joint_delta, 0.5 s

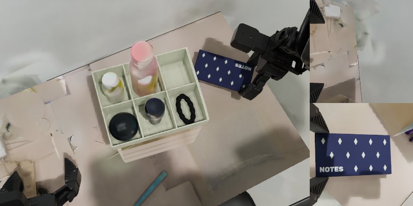R joints -20 -62 40 -108 -37 64 23, 391 -330 57, 14 15 -98, 73 -69 0, 86. L joints 37 8 7 -136 6 38 -9, 371 231 134, 80 -12 -58, -15 -99 1, 108. Camera 162 42 922, 29 -13 -95, -40 -92 0

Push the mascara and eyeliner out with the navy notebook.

R275572730780797175840485
